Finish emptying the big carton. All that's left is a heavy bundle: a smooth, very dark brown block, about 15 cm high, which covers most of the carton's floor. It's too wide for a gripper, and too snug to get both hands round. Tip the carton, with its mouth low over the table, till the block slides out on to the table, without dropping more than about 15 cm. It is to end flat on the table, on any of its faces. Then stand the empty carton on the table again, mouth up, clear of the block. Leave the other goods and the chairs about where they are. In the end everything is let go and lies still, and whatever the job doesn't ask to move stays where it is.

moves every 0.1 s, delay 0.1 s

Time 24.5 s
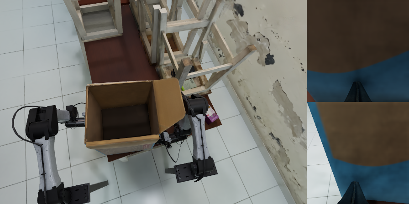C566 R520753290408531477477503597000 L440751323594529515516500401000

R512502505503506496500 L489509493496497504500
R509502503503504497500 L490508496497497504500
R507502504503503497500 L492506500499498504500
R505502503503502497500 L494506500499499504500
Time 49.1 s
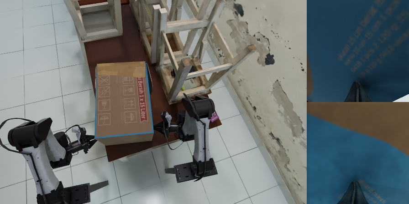C566 R515733311403525507520552583000 L443732295586524545551446433000

R486485480498486509500 L516485491504511493500
R485481476499483511500 L518482488505513492500
R483477472500480513500 L522478484506516490500
R482472467500477515500 L524474480507519488500
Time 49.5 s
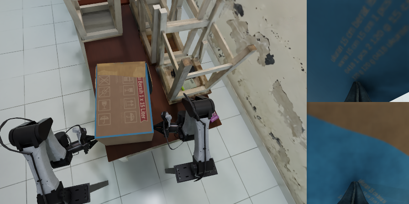C566 R515733311403525507520553583000 L444732295586523545550445433000

R481468463501474517500 L527470476508522486500
R482467458500473518500 L528469471508523485500
R483465453499472518500 L529467467508524484500
R484465450499472518500 L530467464508524485500
R485465449499472518500 L530467461509524485500
R487464445499472518500 L531467456509524485500
R488464442499473518500 L531466453509524486500
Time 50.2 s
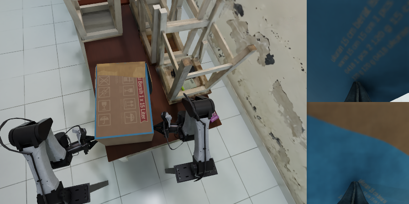C566 R516733309403525506519553583000 L444731293586524545550444434000

R489464440498473517500 L531466453510524486500
R490464441498474517500 L531467454510524487500
R490463443499474517500 L531466454510523486500
R490463444498475517500 L531466454509523486500
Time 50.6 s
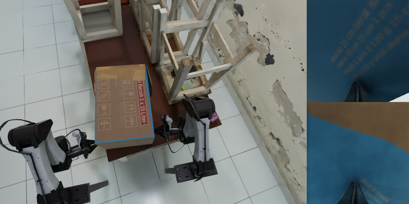C566 R517732304403526504518554583000 L445731287586525544550445433000

R491463444497476517500 L530466453509523486500
R491463445497477517500 L530466454510523486500
R491463447498477518500 L530466456509522485500
R490463450498477518500 L529466458508522484500
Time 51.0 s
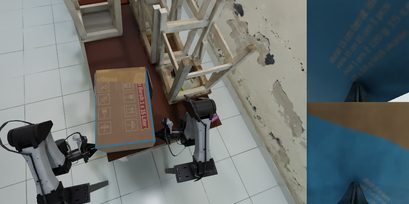C566 R518732299404527502517555582000 L446731282586528543551446433000

R490469460499480515500 L526471467507519486500
R490475469499484512500 L522477476506516489500
R491480475499487509500 L519482482505513491500
R492485480499490507500 L516486487504511493500
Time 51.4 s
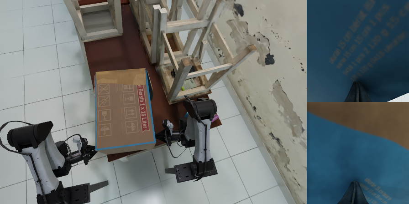C566 R518732297404528501517554583000 L446731281586528543551447432000

R493488483500492505500 L514489490503509494500
R494489484500492504500 L513490491503509495500
R495492486500494503500 L512492494502508496500
R496493487499495503500 L510494496502506497500
R496495489499496502500 L508495498501505498500
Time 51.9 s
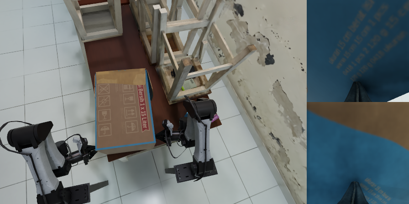C566 R518732297404528502517553583000 L446731281586528543551447432000

R497496490499497501500 L507497500501504498500
R498498492498498500500 L506499501500503499500
R499500493498499499500 L504500503500502500500
R499500493 L504500502
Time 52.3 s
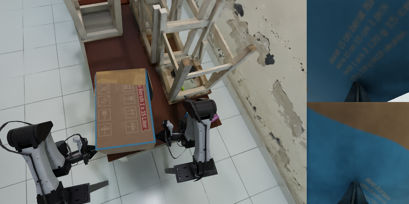C566 R518732297404529502518552583000 L446731281586529542551447432000

R499500494 L505500502
R499499494 L505500501
R499499494 L505500501
R499499495 L505500501
R499499495 L505500500
R499499495 L505499500
R499499495 L505499500
R498499496 L505499500
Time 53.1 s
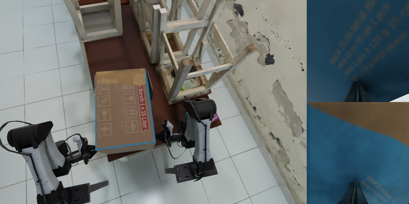C566 R518732296404529502518553583000 L446731281586529542551447432000

R498499497 L505499500
R498498497 L505499500
R498498497 L505499500
R498498498 L505499500
R498498498 L505499500
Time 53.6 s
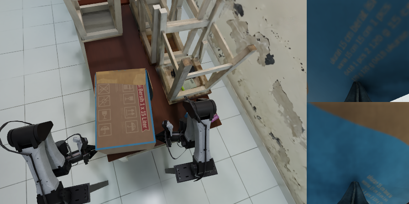C566 R518732296405530502519553583000 L446731281586529543551447432000

R498498498 L505499500
R498498497 L505499500
R498498498 L505499500
R498498498 L505499500
R498498498 L505499500
R496494494500496504500 L508495497501505497500
R494490490500493506500 L512491493501508495500
R492485487500490509500 L515486491503511492500
R490480484501488512500 L518481488505513490500
R488475481502485515500 L521475486507516488500
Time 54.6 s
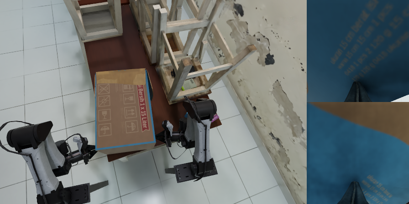C566 R518732296405530502519553583000 L446731281586529542551446433000

R487470478503483518500 L524470483509519486500
R486464476505480521500 L525464481512521483500
R486458473506477524500 L527459479515524481500
R485452472507475526500 L528453478517526479500
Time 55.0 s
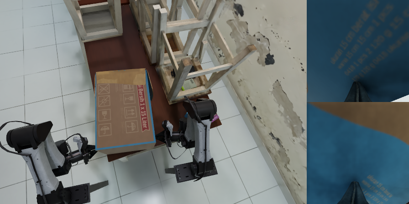C566 R518732296405530502519553583000 L446731281586529542551446433000

R485446470508474528500 L528447477518528478500
R485441473506474528500 L528442478516527477500
R485436474504475528500 L527437479515527477500
R484431476503475528500 L527433479513527477500
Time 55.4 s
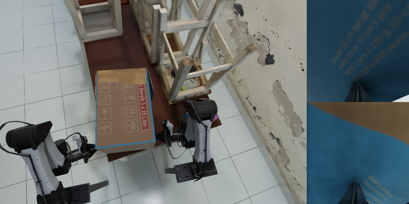C566 R518730297404529503519554582000 L446729284586527543551446433000

R484431477501475527500 L528432478512527477500
R485431478500475526500 L528433476509527477500
R485431479501475525500 L529435474506528478500
R484430480501475524500 L529434474505528478500
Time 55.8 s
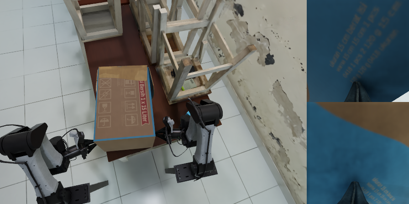C566 R517723300404526504519559578000 L445722288585524546551444434000

R484431481500475523500 L529433475505529479500
R484432481499475522500 L529435476503530479500
R484433483499474521500 L530438476500530480500
R483433486500474520500 L531441476498531480500
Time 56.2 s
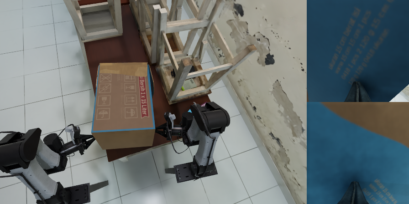C566 R516714303402521506519569570000 L444711294585518550549439438000

R482432490502474519500 L531442478499531481500
R482433492504474518500 L531443480499532482500
R482435492505474517500 L532444480501533484500
R481437493505474516500 L533444480503533486500
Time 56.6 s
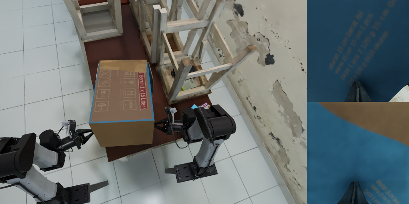C566 R515705309401516507516577561000 L442703300585514551544427447000

R481438493506474515500 L534446479504533488500
R481440494508475514500 L535449478505534489500
R481441494510477512500 L536451477506534491500
R481442495512478511500 L537452476507535492500
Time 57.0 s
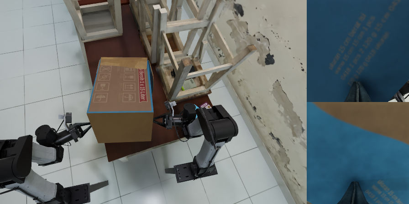C566 R513700313401511503511585552000 L441697305585510552538420453000

R481443496514479511500 L538453475508534494500
R480445497513479510500 L539453476508534495500
R480446498513481509500 L540454476508534496500
R479448500513482508500 L540456477507533496500
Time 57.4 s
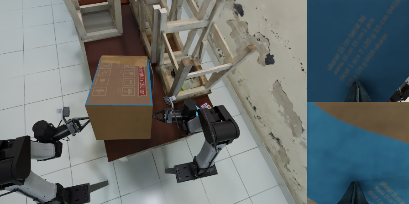C566 R512694317400507500506589545000 L439691311585507552532415458000

R479449502512484507500 L541458477506533496500
R500500500500500500500 L500500500500500500500
R500500500500500500500 L500500500500500500500
R500502494 L504502494
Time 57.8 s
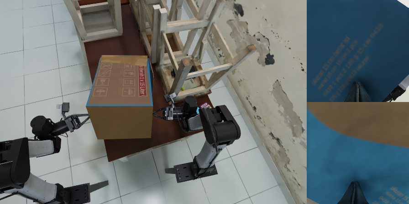C566 R513694316400507498506594534000 L440688312588506548527413460000

R499495502508500501500 L504501495503500501500
R501494506509501501500 L503500496503500501500
R503494509509502501500 L501499498504500501500
R503493509509502501500 L501498499505500501500
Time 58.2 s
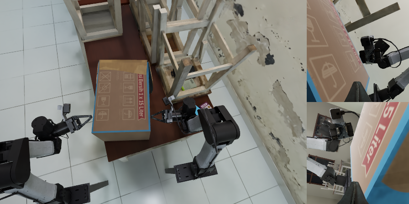C566 R512695314400507496505594534000 L441689311588506547527412461000

R503493509508502501500 L501498499504500501500
R503493509507503501500 L501498499504500501500
R503494509507503501500
R502494508506502501500
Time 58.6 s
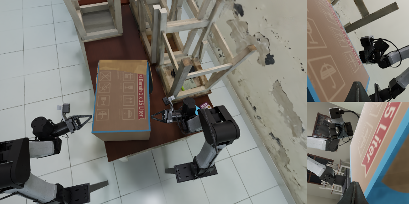C566 R512695314400507496505593536000 L441688311588505547527413458000

R501494506505502501500
R501495506504502501500 L500502500
R501496505503501501500 L500503500
R500498504 L500503500
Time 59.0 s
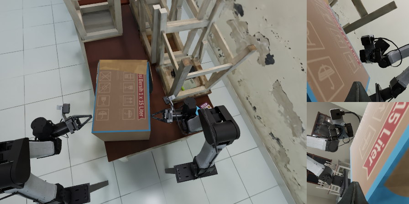C566 R512693315400506497504591541000 L441687311588504547528415456000

R500500503 L500503500
R500501502 L500502500
R500502501
R500502501
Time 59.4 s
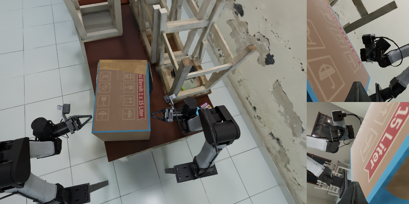C566 R512693316400506497504591542000 L441688311588505547528414456000

R500503500
R505508501501503499500 L492507498500497501500
R510514502503505499500 L484513497502494502500
R513526502510506498500 L479526495506492507500
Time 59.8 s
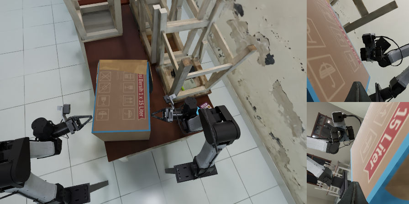C566 R513693317400506499505590543000 L441690309588505547528413458000

R513537498515506497500 L475533495512490511500
R508532494513504497500 L481523498512493511500
R505530493517503496500 L486524499515495513500
R504530494522502495500 L488524500517496516500
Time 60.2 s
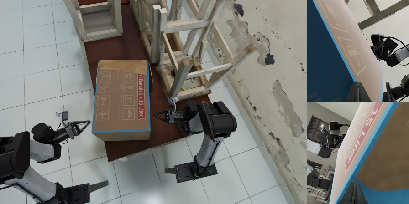C566 R516701318400508506510585552000 L436699307584509553536418456000

R504537494524501493500 L488535498517496517500
R504542492524501492500 L488539497517497519500
R502542492525499492500 L491540498518499520500
R501544492524498491500 L492539499518501520500
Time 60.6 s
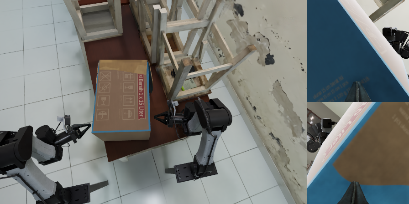C566 R517711318401513509516571569000 L434711305582514555548431446000

R500544493525496491500 L493542500517502520500
R499543494526495490500 L493543501516503520500
R497547492523494490500 L494545502516504519500
R497550490521493490500 L496546501515506518500
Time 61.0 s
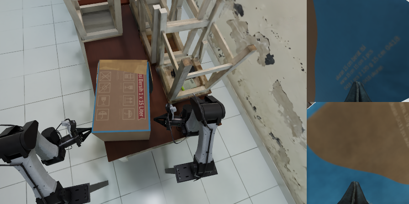C566 R518722319402518512519548586000 L435724304581521554556448436000

R497540488514494492500 L497535502511504514500
R495537486511493493500 L498531501510505512500
R495534486509493495500 L500528501509505510500
R494536486507492495500 L501530501507505508500
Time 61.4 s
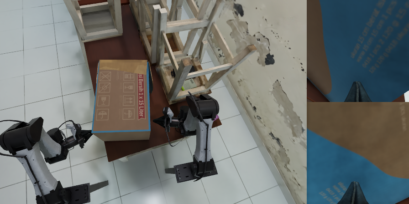C566 R517732320403523512518531593000 L434735304581525553559462428000

R495533484504493495500 L501528500505504507500
R496526484502494496500 L502521500504504505500
R497523483500495497500 L502516501503504504500
R497523483497495497500 L502514501501503502500
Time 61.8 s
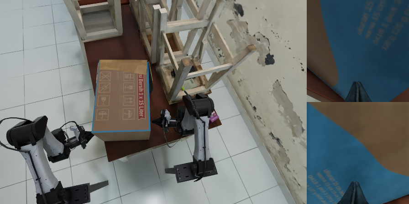C566 R516739321404525510516522596000 L435742304581527552558469425000

R497522483496496498500 L502514500
R497520483495496498500 L502514499499502501500
R497520482495496498500 L502513500
R497518483496496499500 L501511501
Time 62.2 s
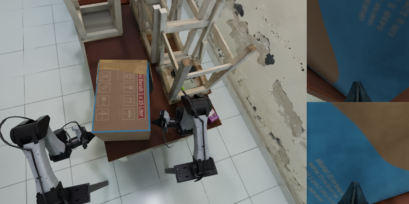C566 R515742320404526509515520597000 L435745304581528551558471424000

R497517483496496499500 L501510501500502501500
R498514483495496499500 L500507501
R498510483496496499500 L500504501
R498509484496497499500 L500504500
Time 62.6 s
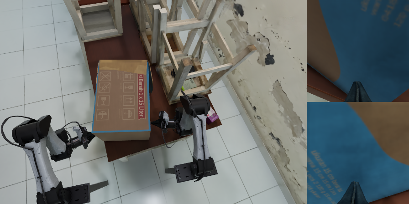C566 R515744321404527509514519597000 L435747304582529550557472423000

R498509483495497499500 L501504499
R498509483494497499500 L501504499
R499508484494497499500 L501503499
R500506487495498500500 L500502498
